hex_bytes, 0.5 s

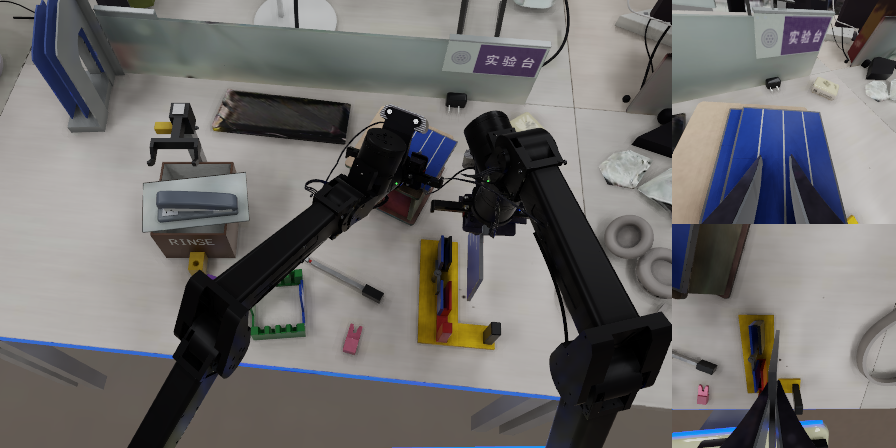R 222 802 386, 2 100 8, 99 -1 -12, 5. L 125 822 545, 49 50 71, 86 -14 -50, 26. Camera 953, -1 90 44, 100 1 0

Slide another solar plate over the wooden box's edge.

8189528078067FF7F4FFF7FB83D809800800800B6B
